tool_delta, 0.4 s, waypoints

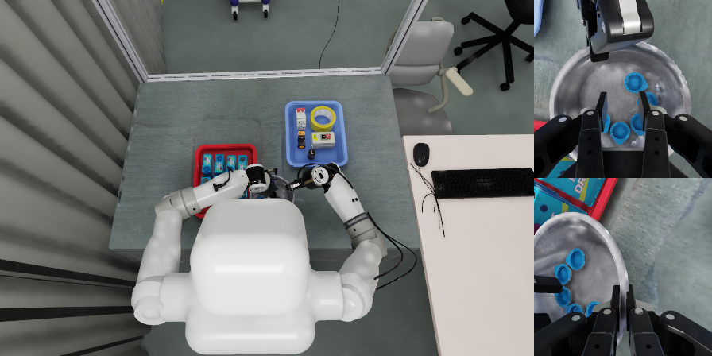R 77 1158 418, -57 82 7, 74 48 48, 8. L 24 1127 379, 34 94 7, 17 1 -98, 36. Camera 1252, -1 93 36, 100 1 0

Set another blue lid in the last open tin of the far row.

R500500500500500500492 L510515523500500501501
